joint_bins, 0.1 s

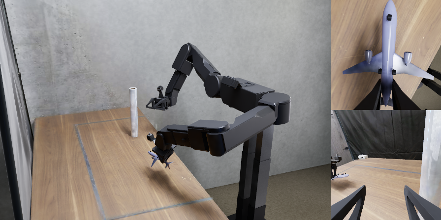R joints -13 110 75 -105 -79 21 -66, 384 -484 201, 93 36 3, 36 -92 -13, 59. L joints 84 -14 -102 88 97 2 -60, 523 -64 85, -10 -31 -95, -93 -32 20, 15. Torso joints 60. Base. Camera 1169 1185 852, -44 -83 -34, -89 47 0

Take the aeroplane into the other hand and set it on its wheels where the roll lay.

128 128 127 122 128 128 130 137 126 124 131 129 129 126 131 0 128 128 128 128
